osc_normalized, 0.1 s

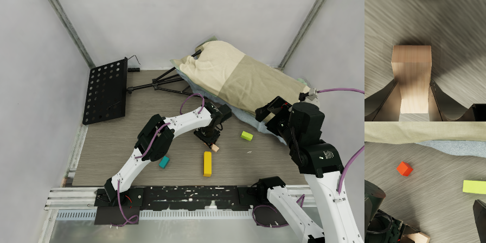R 234 -282 272, 88 -7 -47, -31 -83 -46, 87. L 233 -106 15, -1 1 -100, 74 -68 -2, 24. Camera -111 12 854, 49 2 -87, -1 -100 -3

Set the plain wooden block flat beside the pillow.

[0.000, 0.000, 0.000, 0.000, 0.000, 0.000, -1.00, 0.015, 0.063, 0.029, 0.005, 0.002, -0.096, 0.71]
